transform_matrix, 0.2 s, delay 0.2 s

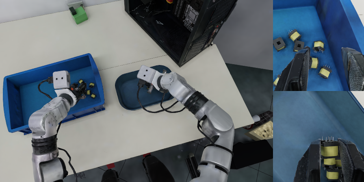R 411 -132 68, 49 35 -80, 77 -60 21, 15. L 439 124 113, 68 -36 -64, -24 -93 27, 33. Camera 118 -9 761, 35 -9 -93, -25 -97 0
right matrix: 0.407 0.773 0.487 0.411 0.723 -0.598 0.345 -0.132 0.558 0.212 -0.802 0.068; gripper: 0.015
left matrix: 0.694 -0.238 0.680 0.439 0.029 -0.934 -0.357 0.124 0.720 0.267 -0.641 0.113; gripper: 0.033

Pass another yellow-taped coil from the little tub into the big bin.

right matrix: -0.226 0.869 0.440 0.372 0.746 -0.135 0.652 -0.068 0.626 0.476 -0.618 0.117; gripper: 0.000
left matrix: 0.801 -0.522 0.292 0.366 0.002 -0.486 -0.874 0.029 0.598 0.701 -0.388 0.140
